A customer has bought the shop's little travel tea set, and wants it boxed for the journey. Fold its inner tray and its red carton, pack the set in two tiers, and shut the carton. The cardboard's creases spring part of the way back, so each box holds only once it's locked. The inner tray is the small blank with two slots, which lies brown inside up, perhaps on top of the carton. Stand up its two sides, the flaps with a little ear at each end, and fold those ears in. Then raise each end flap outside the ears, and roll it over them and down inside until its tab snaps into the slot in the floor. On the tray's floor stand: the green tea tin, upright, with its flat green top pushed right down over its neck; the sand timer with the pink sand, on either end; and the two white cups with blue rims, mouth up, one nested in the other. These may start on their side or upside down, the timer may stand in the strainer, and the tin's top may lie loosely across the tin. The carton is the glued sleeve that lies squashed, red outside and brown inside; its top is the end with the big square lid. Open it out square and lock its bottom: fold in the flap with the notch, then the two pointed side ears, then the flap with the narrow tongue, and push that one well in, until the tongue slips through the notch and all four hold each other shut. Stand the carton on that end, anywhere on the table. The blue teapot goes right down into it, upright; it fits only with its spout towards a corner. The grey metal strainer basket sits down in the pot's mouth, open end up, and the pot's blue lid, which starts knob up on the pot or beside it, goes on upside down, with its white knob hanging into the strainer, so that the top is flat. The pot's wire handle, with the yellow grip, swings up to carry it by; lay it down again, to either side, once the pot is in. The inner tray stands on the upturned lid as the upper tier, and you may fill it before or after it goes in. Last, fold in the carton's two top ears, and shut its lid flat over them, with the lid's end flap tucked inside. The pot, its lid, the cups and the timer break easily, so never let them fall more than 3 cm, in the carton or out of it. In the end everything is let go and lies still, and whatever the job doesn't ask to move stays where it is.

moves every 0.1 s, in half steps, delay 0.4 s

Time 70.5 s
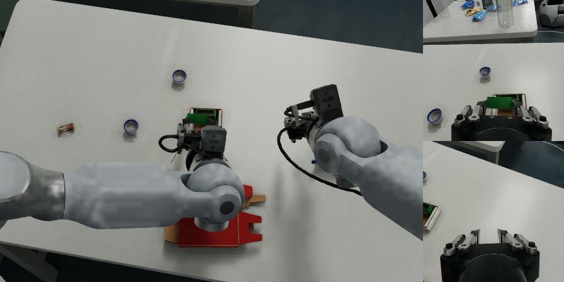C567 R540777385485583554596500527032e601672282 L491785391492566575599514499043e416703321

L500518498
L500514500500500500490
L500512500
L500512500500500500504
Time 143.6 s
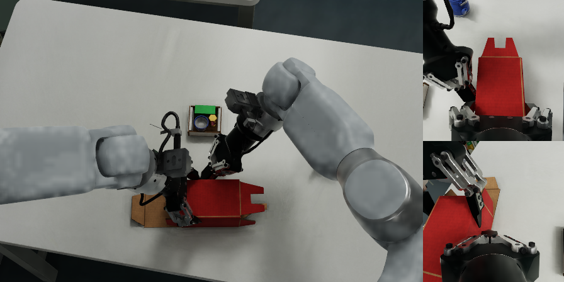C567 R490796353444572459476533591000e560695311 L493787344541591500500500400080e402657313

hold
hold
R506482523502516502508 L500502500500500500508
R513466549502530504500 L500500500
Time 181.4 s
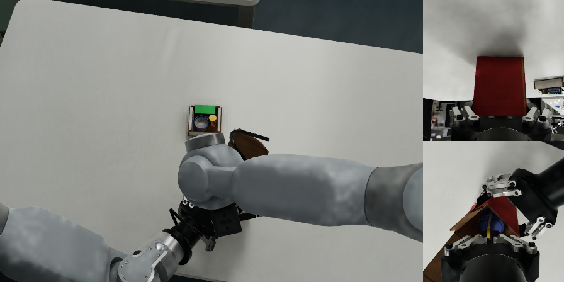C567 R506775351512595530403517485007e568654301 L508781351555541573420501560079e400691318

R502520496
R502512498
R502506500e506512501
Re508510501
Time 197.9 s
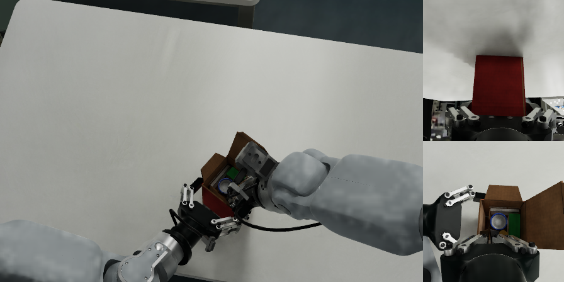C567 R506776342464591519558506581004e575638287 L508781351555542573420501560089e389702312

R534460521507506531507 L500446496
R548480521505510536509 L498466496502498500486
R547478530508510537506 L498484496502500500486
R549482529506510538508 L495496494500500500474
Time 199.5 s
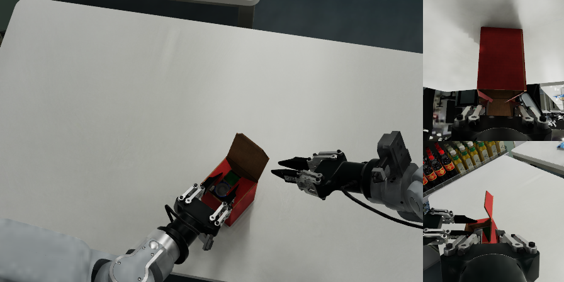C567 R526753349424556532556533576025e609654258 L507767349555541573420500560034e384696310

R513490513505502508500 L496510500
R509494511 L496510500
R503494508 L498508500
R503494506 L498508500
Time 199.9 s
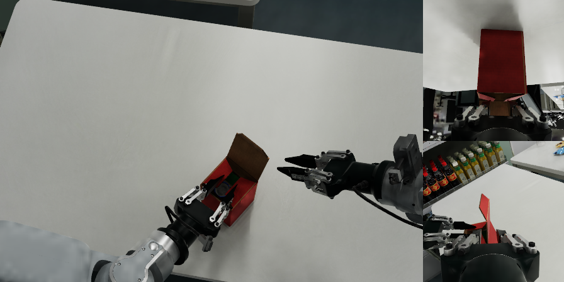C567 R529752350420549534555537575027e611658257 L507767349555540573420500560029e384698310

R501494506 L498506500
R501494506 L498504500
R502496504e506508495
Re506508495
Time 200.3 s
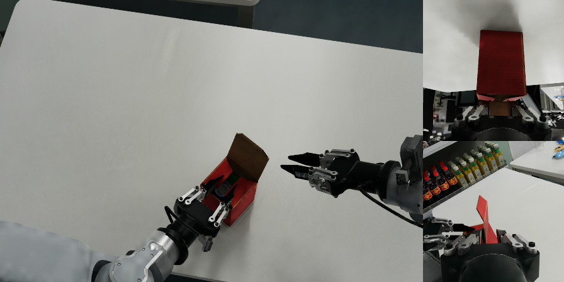C567 R530752351419547535555537575027e612659257 L507768349555540574420500560029e384698310

hold
hold
hold
hold
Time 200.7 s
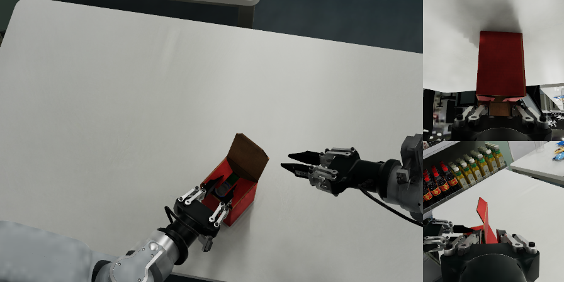C567 R530751352419547536554537575027e612659256 L506768349555540574420500560029e384698310

hold
R474514503502510498500 L488478485500500500493
R448530503506518495500 L479456470500500500493
R448520487504508500500 L488460475500502500495
R461514492500500500489 L485466471500506500476
R471512509502502500489 L475468466498508502477
R469514509500500500491e494510523 L472466465498506502486
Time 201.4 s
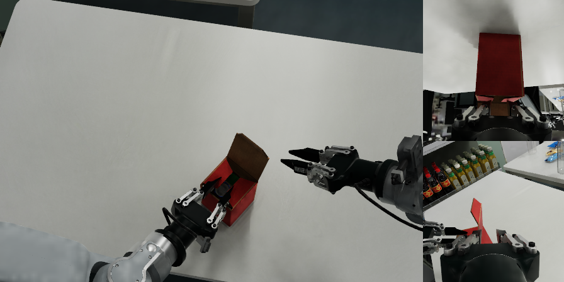C567 R527754354424547544562533571027e612660257 L504766347554541574419500559024e381697308

R482510500498500500481 L482472478497518506500
R492502499500500500483 L487480485493530511500
R498500498500500500490 L478476504493530513500e437450432
L480476504493530513500e448460437
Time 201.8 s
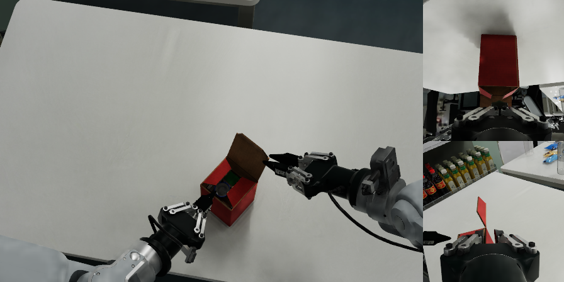C567 R521756354424547545562533571018e611661260 L500762342555543571421500562000e375692303

L487478511499516506500
L489478513498514504500
L492486499495522507500
L487482511497520508500
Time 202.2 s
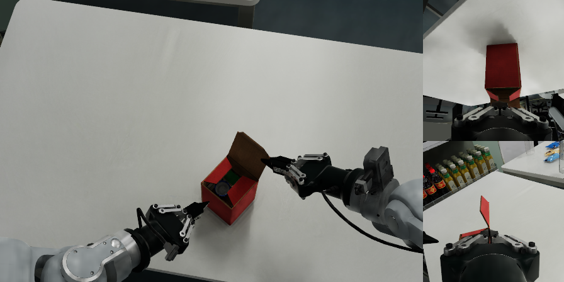C567 R520757355424547545562533571003e611662261 L497761336565553554436499577000e364683294

L487484509497520508500
L486484505497520508500
L485484508497520508500
L493488509501512506500
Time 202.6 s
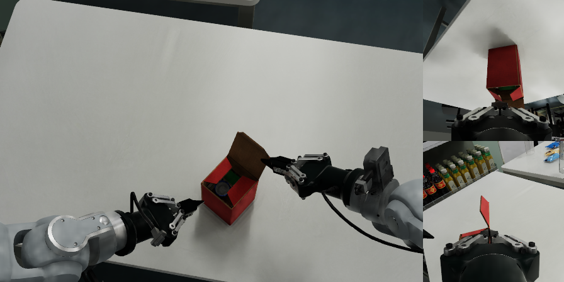C567 R520757355424547545562533571003e611662261 L494759336569559542448500585000e360679287

L497490512
L502494502
L502494502
L502496502
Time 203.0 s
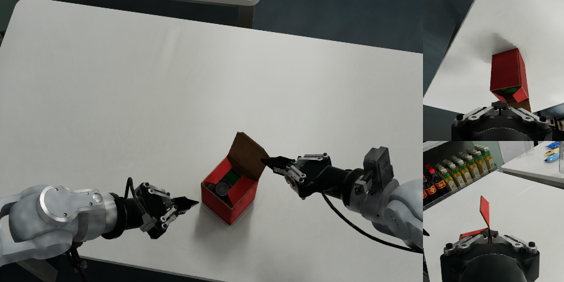C567 R520757355424547545562533571003e611662261 L492757335570564530460502592000e359675285

L502496502
L502496500
L502496500
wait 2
R495498494513500489498
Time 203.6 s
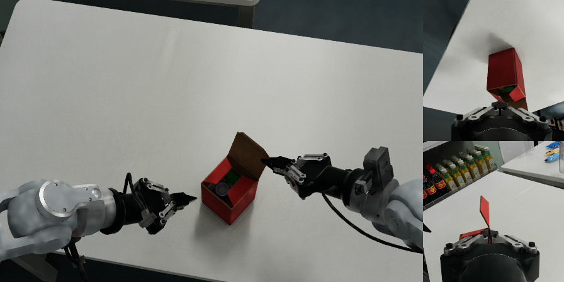C567 R520757355424547545562533571003e611662260 L492757336570565530460500592000e359674285

R491496491524500480498
R487496485526500477498
R488498485526500477498
R488500485528500475498
R488500483526500475498
R486502481526500477498e504504496
R486502483526500477498e502508502
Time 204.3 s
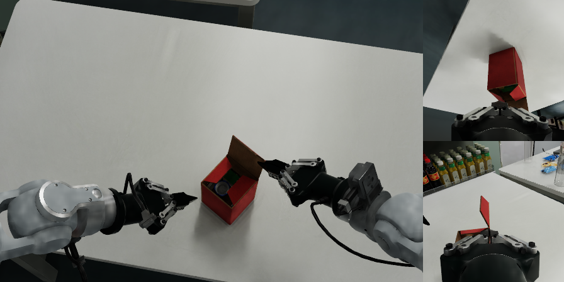C567 R518756353431550553565512575003e612660258 L492756336570565530460500592000e359674285

R486504483526500477498
R484504483526498477498
R485506485526498477498
R485508485526500477498
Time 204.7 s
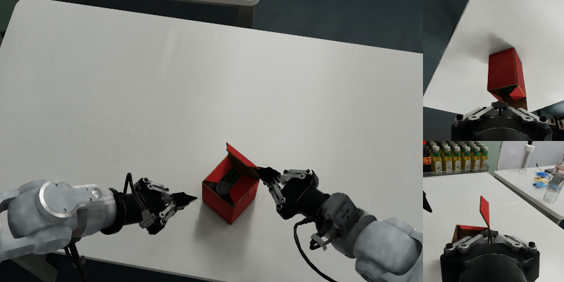C567 R516756351440550563565484574003e611659258 L492756336570565530460500592000e359674285

R485510485526500477498
R484510483526498477498e484524546
R485512485526498477498e483532548
R485512487524500478498
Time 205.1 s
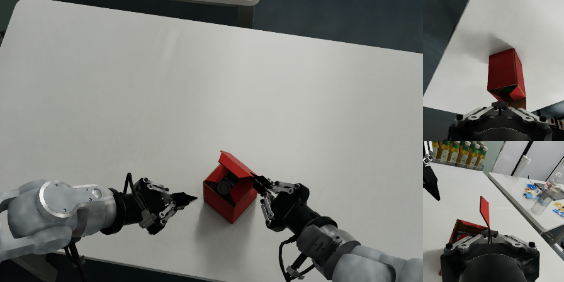C567 R515757348449546573560459568003e609660263 L492756336570565530460500592000e359674285

R485512489522500480498
R487512489522498482498
R489510491517498486498
R491512495515500487498
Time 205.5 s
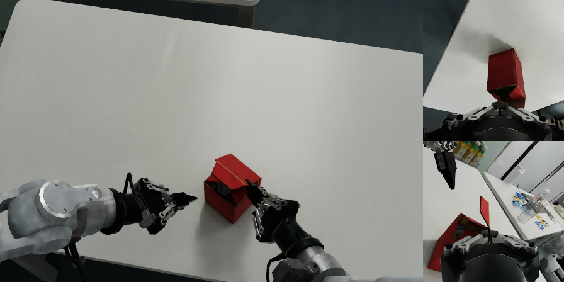C567 R513759346457539581551436558003e605664273 L492756336570565530460500592000e359674285

R494510497518500482498
R494510497517498484498
R496508500509500493498e504532502
R498504504e511520491
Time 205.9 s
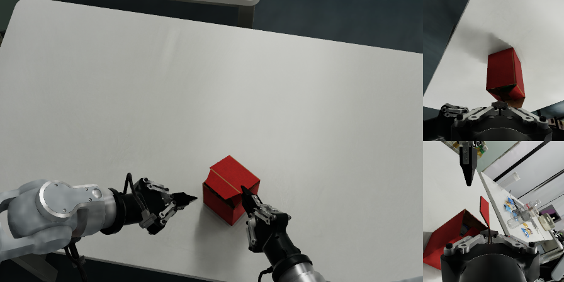C567 R511761344461532586541422548003e600671283 L492756336570565530460500592000e359674285

R502502504
R502500504
R502500504
R500500504
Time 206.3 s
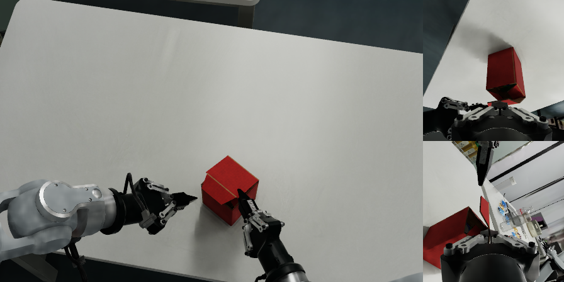C567 R510762343464527589534415540003e598677287 L492756336570565530460500592000e359674285

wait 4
L523502514
L545504530
L545512530
Re515508485 L530520523
Re516510482 L515528513
L505530506
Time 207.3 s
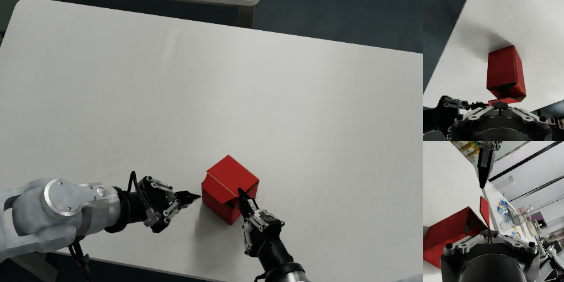C567 R510762343464527589534415540003e599678286 L495756338570565530461500592000e361674288

L501530506
L501530506
L505524508
Re513506487 L505522510
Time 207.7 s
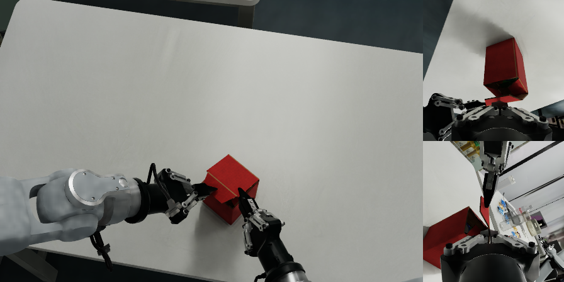C567 R510762344464527589535415540003e600679285 L501759342570564530461500592000e367674296

R498504498507498493498e504526498 L503522508e505518508
R498510496517500486498 L498524504
R496508496511500491498 L496514502
R494508497509498491498 L496512502
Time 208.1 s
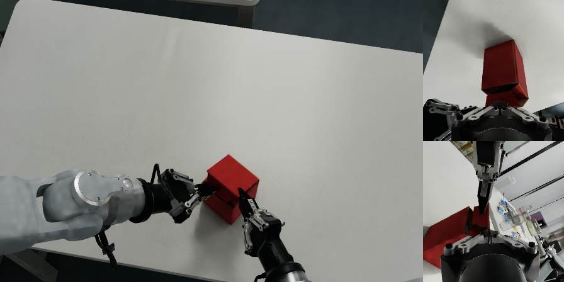C567 R510762344464527589534415540003e600680285 L502763343571564530461500592000e369676298

R496508496513498489498 L496512500
R495510494517500486498e498550500 L494514501
R496512496517500484498e503554494 L494514501
R496512496517500486498 L494510501
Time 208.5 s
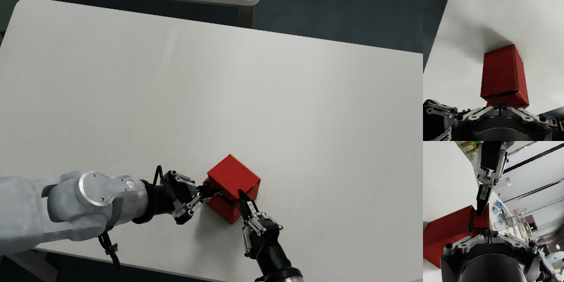C567 R510763343466522591528410533003e599686286 L502766343570565530461500592000e370678299

R498512498517500484498 L494506501
R496510498509500491498 L496502500
R498504498e507516491
Re509508489
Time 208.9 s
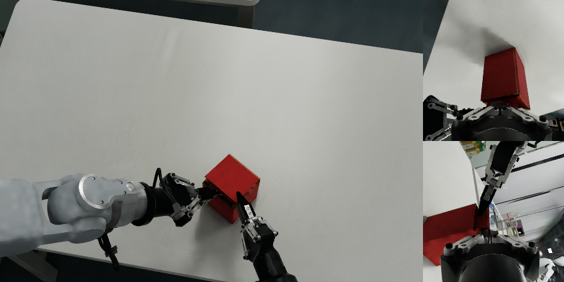C567 R510765343467515593519404522003e598693287 L502768343570565530461500592000e370679299

hold
hold
hold
L489496495
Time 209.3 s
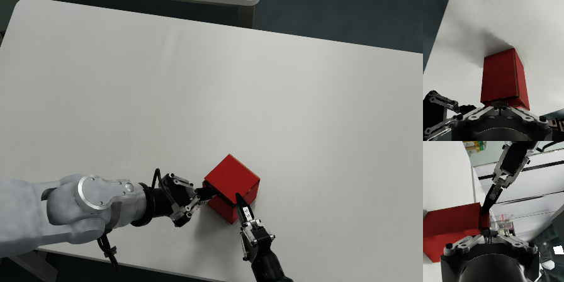C567 R509766343468511594514402516003e597698287 L502769343570565530461500592000e370679299

L481492488
L485478493
Re514510483 L496464502
Re516512478 L512474521
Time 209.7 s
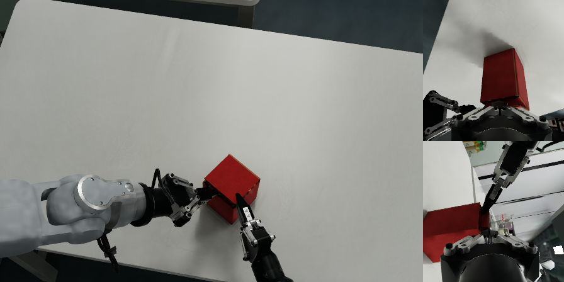C567 R509766342468511594514402517003e598698287 L501769343570565530461500592000e369679299

L523490532
L519510526
L512518517
R500500502500500500514e511508485 L505514508
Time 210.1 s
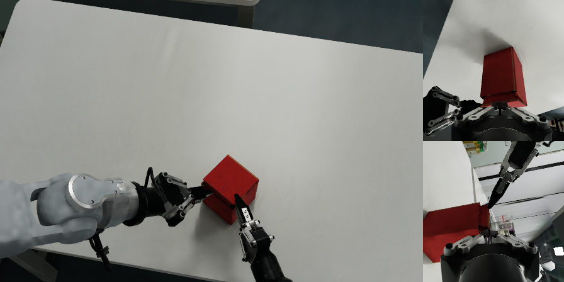C567 R509766342468512594514402517003e599699286 L499764343570565530460500592000e367678296

R500500502500500500506e511508485 L502506502
hold
hold
hold
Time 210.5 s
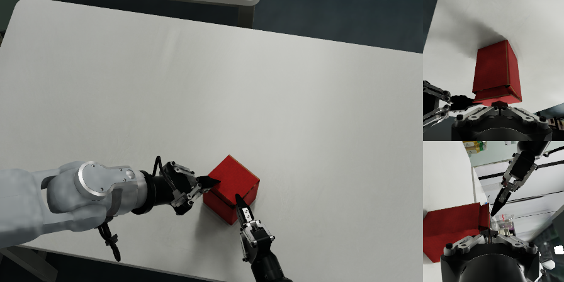C567 R509766342468512594514402517003e600700284 L502765347570564530460500592000e371678299

hold
hold
hold
hold
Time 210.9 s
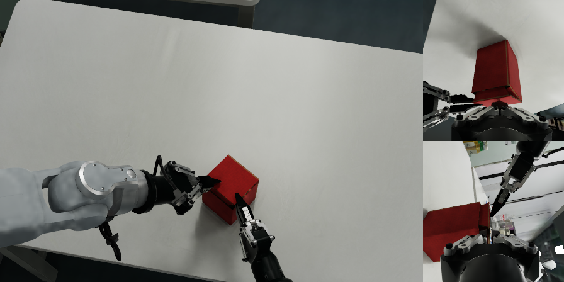C567 R509766342468512594514402517007e601700283 L502766347570564530460500592000e371678300

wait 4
R506498477
R514496454
R518496440 L498506500
R515498446e516498480 L498510500
R512498457 L500508500
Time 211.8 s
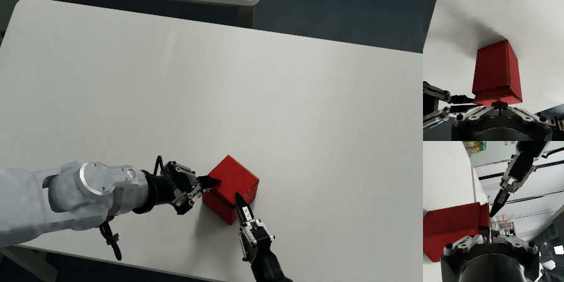C567 R509766342468511594514402516006e601701282 L503766347570564530461500592000e371678300

R509498465 L500508498
R507498471 L498508498
R506498477 L498508500
R504498482 L498506500
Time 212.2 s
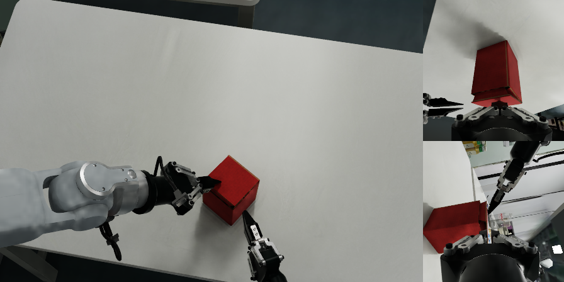C567 R513765333468511594514402516006e604701279 L503766347570564530461500592000e371678300

R504498483 L498504500
R501498490 L498510500
L498516498
L498518498e498516500
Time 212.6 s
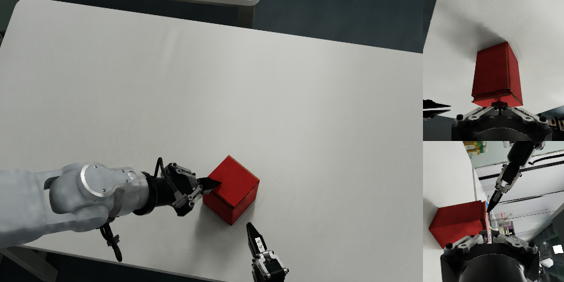C567 R514765327468511594514402517006e605701278 L503767347570564530461500592000e371679300

L498510500e496514498
L496508498
L496508498
L496508498
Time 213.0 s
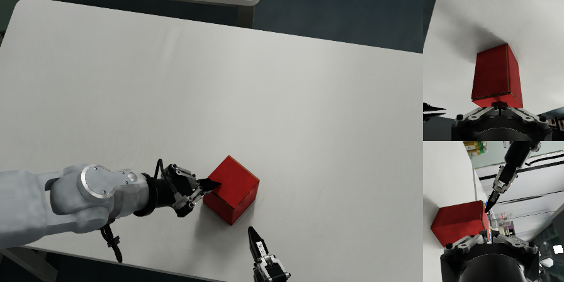C567 R515765326468512594514402517006e605701278 L503769347571564530461500592000e371680301

L496508498
L496508498
L494508499
L494508499
L496508498
L496506498
L496506498
L496506498
L496506498
R525486492500500500528 L494494499
R551472483500500500528 L494480499
R558470480500500498521e556446414 L494470501
R556468478500500498532e560448392 L478464506500500498518
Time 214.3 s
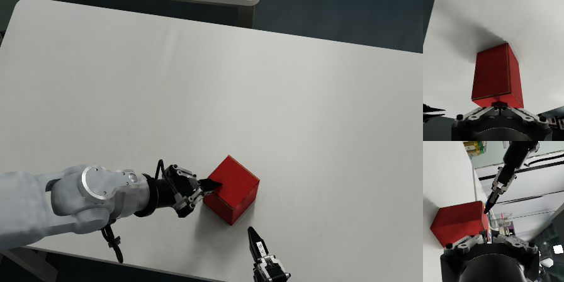C567 R515764326468512594514402517006e606699277 L503769347571564530461500592000e371681300

R564466480500502500527 L459464512502500498518
R556468480500502500519 L451468517502498498516
R533484489500502500505e524472419 L445472513502500500526
R512496497e516498442 L441472516502500500522
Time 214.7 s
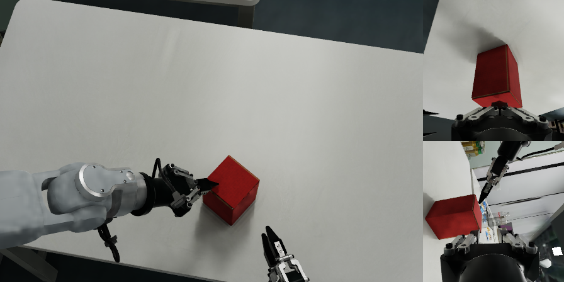C567 R523759323467511594513402517036e612691267 L501767346570565529461501592001e369680298

R504498502 L445474517502498498516
L469482511502500498505e479508472
L473486511500500500522
Re504504478 L475484508500500500522
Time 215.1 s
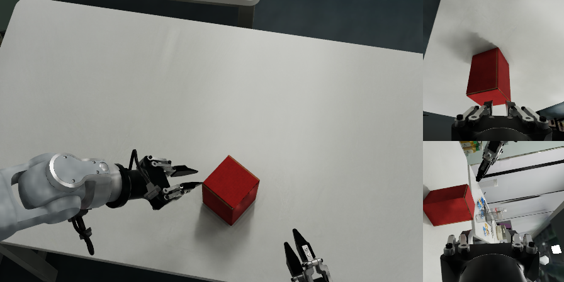C567 R532755319468512594513402517059e619683250 L491762349570565529461500592029e363678291

Re506504475 L473482513502498500516
L479484510502498498505
L483488508
L485490508
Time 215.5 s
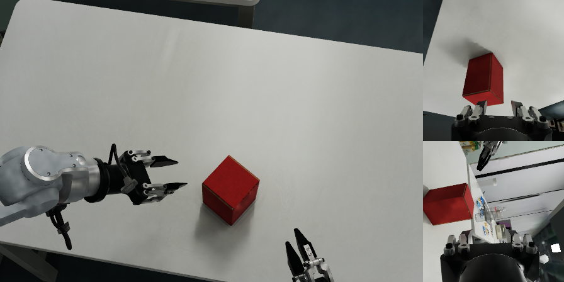C567 R532754319468511594513402516059e619683247 L483759350570565529461501592050e358678285

L487488507
Re504504480 L487488507
Re504504480 L485490508
L488492505
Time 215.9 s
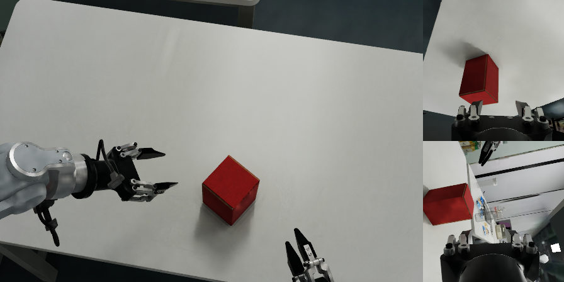C567 R532754319468511594514402516059e620684245 L479758351570565529461501592060e356678281

L494494505
L500494502
L500494502
L500494502
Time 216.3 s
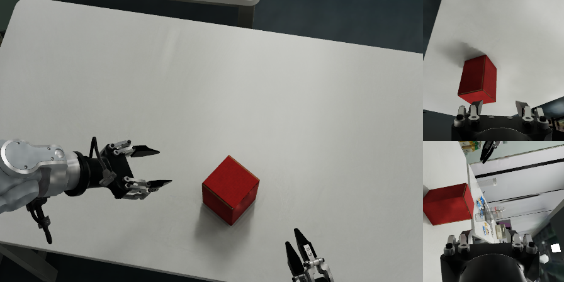C567 R532754319468511594514402516059e620684243 L477756352570565530461501592060e355678279

L500496502
hold
hold
hold
hold
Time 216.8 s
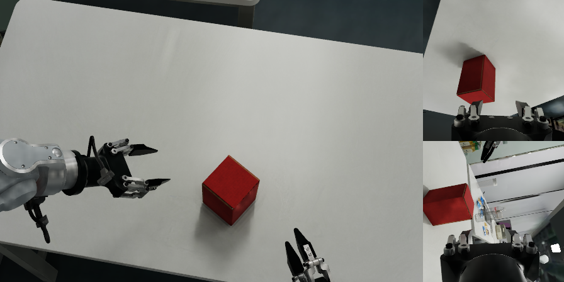C567 R532754319468511594514402516059e620685243 L476756352570564530460501592060e354678279

hold
hold
hold
hold
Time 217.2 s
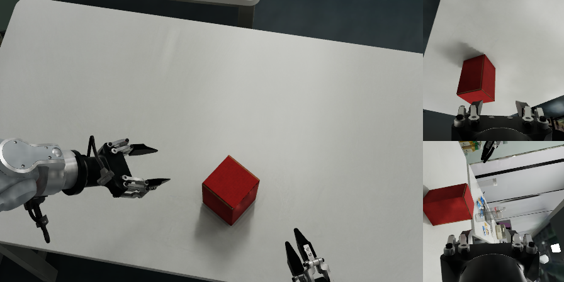C567 R532754319468511594514402516059e620685243 L476756352570564530460501592060e354678279

hold
hold
hold
hold
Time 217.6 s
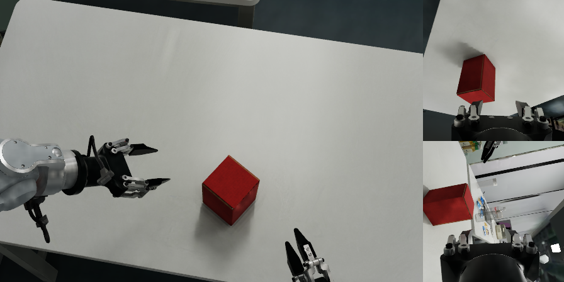C567 R532754319468511594514402516059e620685243 L476756352570564530460501592060e354678279

done
